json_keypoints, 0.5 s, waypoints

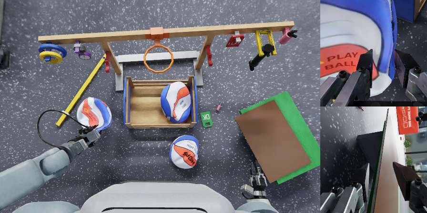R 131 -451 145, 96 -6 -29, 28 -15 95, 34. L 299 291 184, 53 -28 -80, -79 -50 -36, 26. Camera 155 -8 1213, 24 1 -97, 0 -100 -1
{"right": {"points": [16.8, -443.3, 179.6, 124.0, -446.6, 119.3, 139.0, -454.9, 170.8]}, "left": {"points": [234.7, 324.1, 280.0, 280.5, 279.5, 175.8, 317.2, 302.4, 192.4]}}

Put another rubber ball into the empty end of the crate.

{"right": {"points": [25.8, -440.0, 158.4, 135.4, -462.3, 107.2, 146.3, -464.2, 159.9]}, "left": {"points": [283.4, 226.7, 355.1, 328.5, 176.9, 255.2, 346.3, 179.5, 263.9]}}
